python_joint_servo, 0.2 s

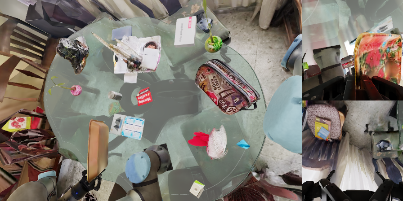R joints 45 -128 110 -95 -70 -41, 363 -516 438, 50 -7 -86, 13 99 0, 88. L joints 177 -68 108 -59 -120 192, 54 671 149, 33 -91 -27, 91 23 33, 8. Camera 1 -1 852, 33 33 -89, -36 -82 -44
right.servo_j([0.787, -2.229, 1.917, -1.664, -1.216, -0.707])
right.gripper.move(0.088)
left.servo_j([3.083, -1.189, 1.888, -1.023, -2.093, 3.347])
left.gripper.move(0.008)

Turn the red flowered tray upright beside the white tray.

left.servo_j([2.965, -1.289, 1.935, -1.246, -2.222, 3.316])
left.gripper.move(0.000)
